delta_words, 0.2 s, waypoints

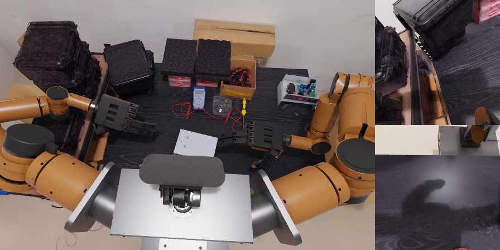R 263 1007 319, -20 93 -30, 68 -9 -73, 150, tips -93 -46 167, -184 -207 115, -160 -231 111, -37 -90 44, -19 -109 35. L -304 981 481, -11 90 43, 95 -3 30, 151, tips -95 46 167, -183 207 115, -159 231 111, -37 91 42, -18 109 35. Camera 1194, -1 91 43, 100 1 0

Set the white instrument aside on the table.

R right 0 tipaway 0t500500500i501500501m500500500r500500500l500500499 L right 13 up 2 away 4 cw 1 tipleft 1t501500500i500500500r500500500l500500499
